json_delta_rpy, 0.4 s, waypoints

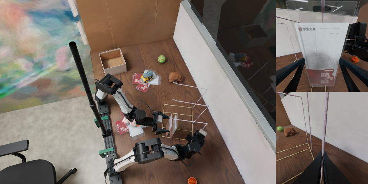R 568 -175 149, 78 61 -16, 62 -79 -1, 3. L 377 -99 196, 93 -37 -3, -37 -93 -1, 82. Camera 101 -458 1240, 13 51 -85, 97 -24 0

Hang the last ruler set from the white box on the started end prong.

{"right": {"position": {"x": 0.0, "y": -0.6, "z": 0.6}, "rotation": {"roll": 0.1, "pitch": 0.0, "yaw": 0.3}, "grip": 0.00}, "left": {"position": {"x": 11.0, "y": -5.7, "z": -2.4}, "rotation": {"roll": -0.5, "pitch": -0.4, "yaw": 0.6}, "grip": 0.79}}
